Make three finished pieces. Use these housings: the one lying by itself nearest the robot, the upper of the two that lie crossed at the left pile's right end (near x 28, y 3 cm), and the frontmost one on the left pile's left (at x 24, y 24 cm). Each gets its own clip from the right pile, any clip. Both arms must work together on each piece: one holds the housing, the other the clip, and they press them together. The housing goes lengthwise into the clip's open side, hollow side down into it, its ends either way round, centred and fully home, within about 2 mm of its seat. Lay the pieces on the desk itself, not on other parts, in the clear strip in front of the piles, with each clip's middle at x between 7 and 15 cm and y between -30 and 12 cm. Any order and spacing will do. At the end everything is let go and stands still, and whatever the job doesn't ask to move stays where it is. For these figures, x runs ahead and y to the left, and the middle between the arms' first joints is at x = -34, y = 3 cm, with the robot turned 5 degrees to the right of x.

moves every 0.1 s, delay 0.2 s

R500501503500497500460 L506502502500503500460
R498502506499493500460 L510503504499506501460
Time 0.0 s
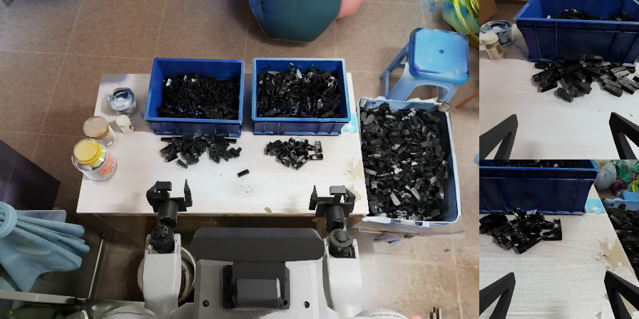C567 R571789345502541591600498498089e564773187 L445785348498537593600499502089e453774190

R499504512499486499460 L522506508499514502460
R501503517499481499472 L528510512498520503475
R503504521499478498488 L532510515498523503491
R503504522499478497500 L531509516498522503500
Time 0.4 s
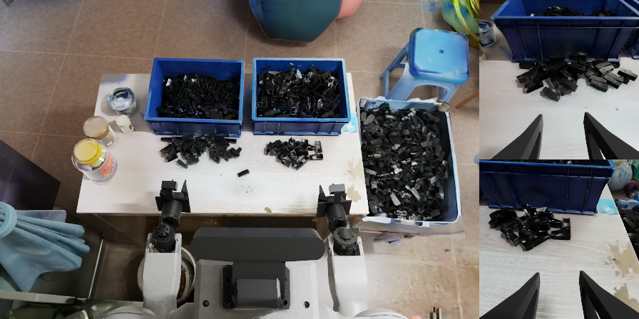C567 R570791347490542590599499512034e571773189 L452787349511539592599499488036e448774192

R501504522500477498500 L532509516498523503500
R501504523500476498500 L532510516498523503500
R502505522499476498500 L531510517499523504500
R503504523499477498500 L530509517499522504500
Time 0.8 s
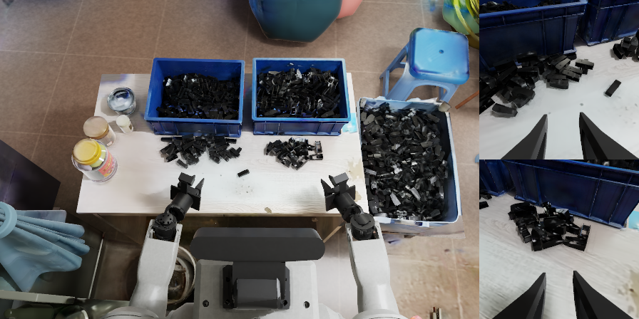C567 R570794354463543582591498542027e593773201 L468792354540542582590499456030e432776202

R504502524499478498500 L531509518499522503500
R504502524499478498500 L529508519499522503500
R503502523500477498500 L529508520499522503500
R505502524500478498500 L527506519500521503500
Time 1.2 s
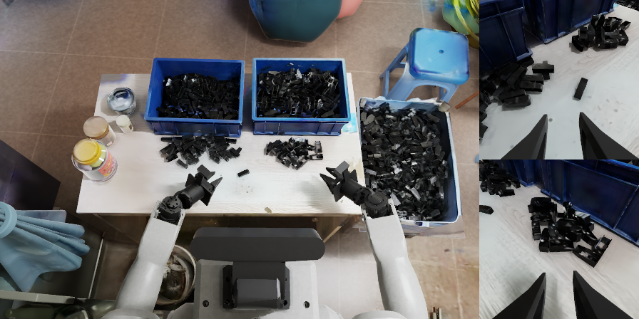C567 R569797361439546565572498569027e611770217 L483797357563545563571499429030e420776219

R506498518500488498500 L515503516501513503500
R504498519500487499500 L513505515500511503500
R499500514500484500500 L517511513500514503500
R500506513498486499500 L514510509499510502500
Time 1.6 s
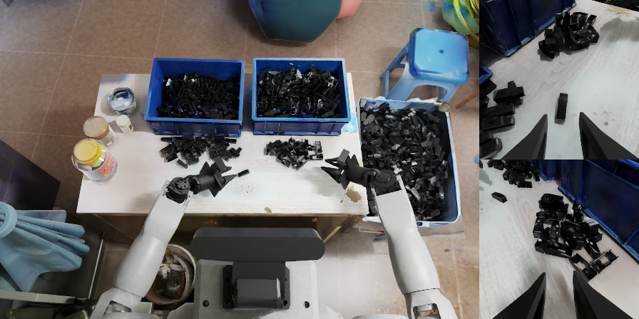C567 R571798368426547547552497585027e620766235 L494799362577547543550498413030e415776236

R504497520500487499500 L501508513501503502500
R504495515501490499500 L496505508
R502500516500488499500 L500515504501501501500
R501499511500490500500 L500511502
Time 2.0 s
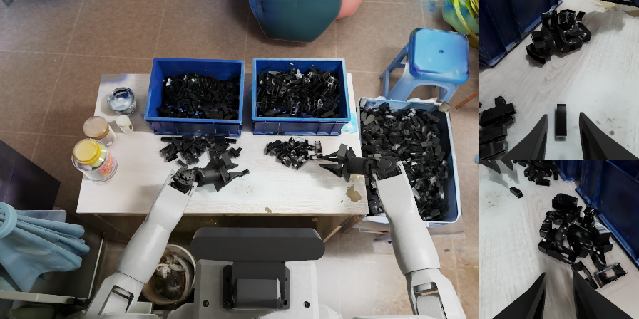C567 R570800372418548530534499594027e622763247 L499803365581548534540499408030e415775245

R500503513499488499500 L499511501
R501497513500490500500 L499504502
R500499519500486499500 L499505502
R499502518500484500500 L499504502
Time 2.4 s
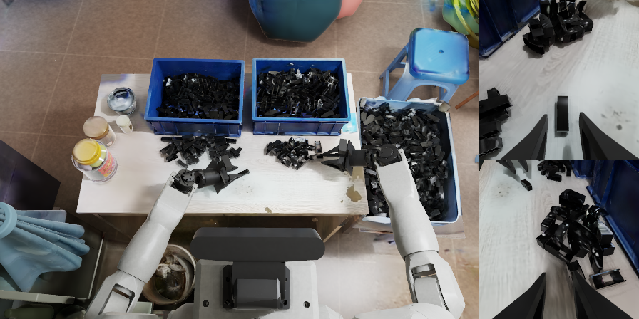C567 R571802375415549516518500598027e621761258 L499808364581549533539498408030e415775245

R499508519499483499500e485487551 L499503502
R498509517500489500500e488490538 L499502501
R499511512501494500500e492493525 L499501501
R500509507
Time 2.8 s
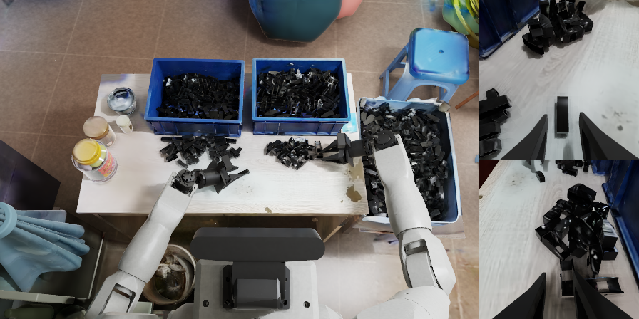C567 R570805379414551499499500600027e617759272 L499808364581549533539499408030e415776245

R499510500
R499506499
R498502499
R497500500
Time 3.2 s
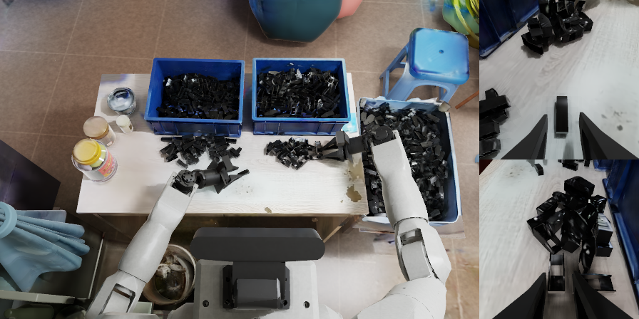C567 R571809382414550497496499600027e615757278 L499808364581549533538499408030e416776245

R498500500
hold
hold
hold
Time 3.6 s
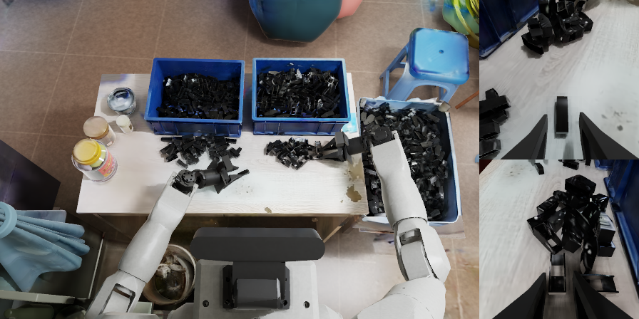C567 R571809381414550496496499600027e615757278 L499808364581549533538499408030e416776245

hold
R500502498 L500503501
R500504497 L501505501
R500506498 L500508501
R500507499 L501508500
R500509498e504496502 L501508500
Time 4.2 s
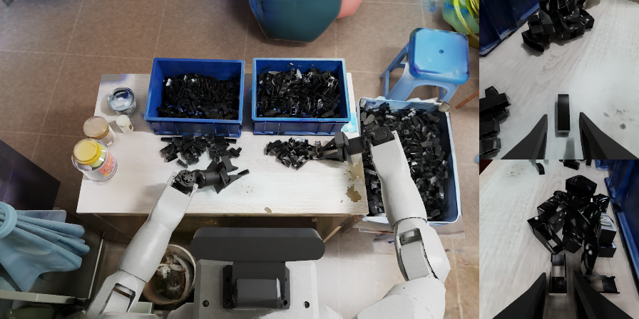C567 R571809381414550496495499600027e615757278 L499810365581549533538499408030e416776245

R499506499e506495502 L501505500
R502505500 L501505500
R506501505 L502506500
R505500505 L502505500
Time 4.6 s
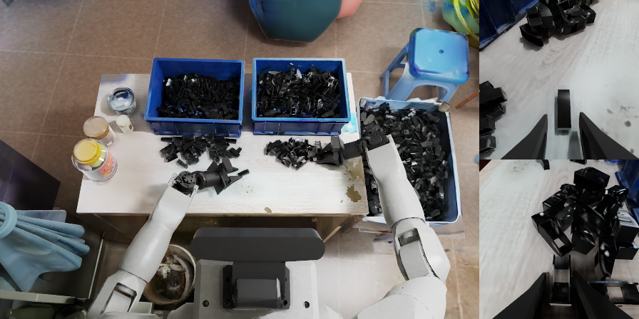C567 R568814379413550494494501600027e615757278 L499812365581549533538499408030e416776245

R502500503 L501502500
R501500502
R502499502
R502499502
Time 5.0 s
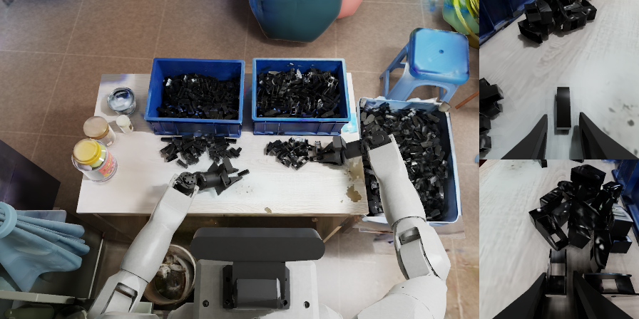C567 R570814380413550495495500600027e615757278 L499814364581549533538499408030e417776245

R501500501
R501500501
L501499500
L501498500
L500497500
L500498500
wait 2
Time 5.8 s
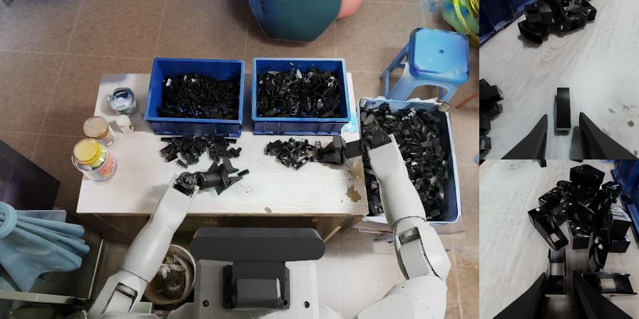C567 R570814380413550496495500600027e615757278 L499814364581549533538499408030e417776245

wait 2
L499499500
L499498500
L499498500
L499498500
hold
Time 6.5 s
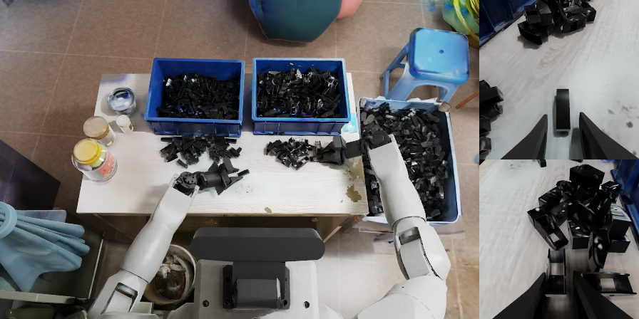C567 R570814380413550496495500600027e615757278 L499813364581549533538499408030e417776245

hold
hold
hold
R500500500500500500474 L500500500500500500470
R500500500500500500474 L500500500499500500470
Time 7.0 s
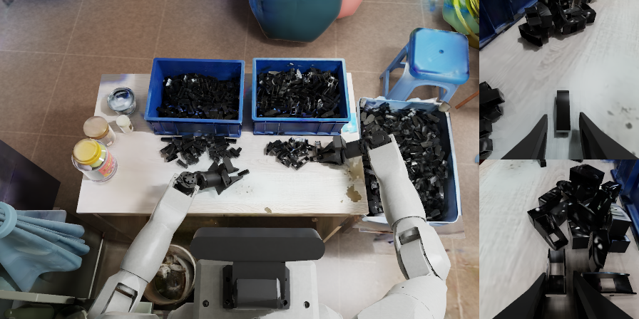C567 R570814380413550496495500600027e615757278 L499813365581549533538499408030e417776245

R500500500500500500482 L500500500499500500484
R499500500500500500482 L500501500500500500488
R500500500500500500482 L500501500500500500488
L500500500500500500488
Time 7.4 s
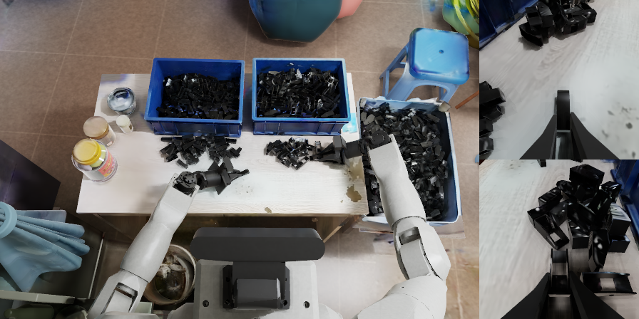C567 R570814380413550496495500600019e615757278 L499813365580549533539499408013e417776246

R501500500 L500495500
R503499500 L500491500
R505495500 L498483499499501500490
R508492499 L495476497499502500490
R507484495 L484476492495507501490
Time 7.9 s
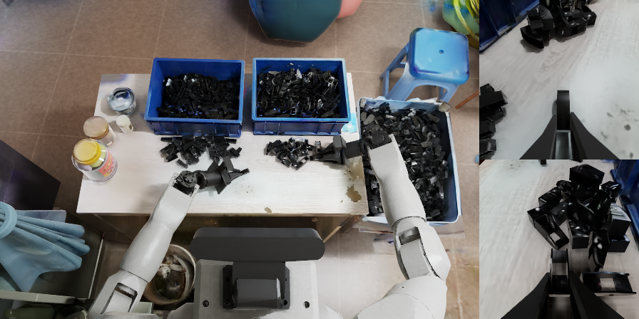C567 R570814380413550496495500600019e616757278 L499811365580550533539499408013e416776246

R504476490e524490487 L474478488491511502490
R496478476e529491475 L463482486488514504490
R494486465 L457484485487515504490
R478495462498501499490 L456485483486516504490
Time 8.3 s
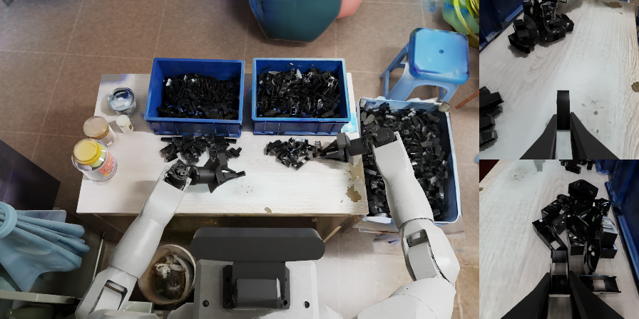C567 R571806379413549497495498600019e621755275 L494802359583553517527489404013e408772249

R462502464498502500490 L457488482485516505490
R446504469 L461489483487515504490
R439504472499501501490 L465488487489513503490
R438504476499502500490 L476492493493508502490
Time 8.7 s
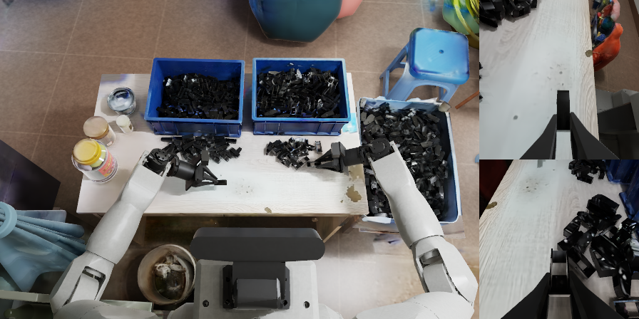C567 R562803368414551500499499600019e627755264 L478796351581557486504470405013e395763257

R438502476499502501490 L487497497496504502490
R439502476499502501490 L496499499e489488508
R439502477499503501490 L501501497e489489506
R438502476500502501490
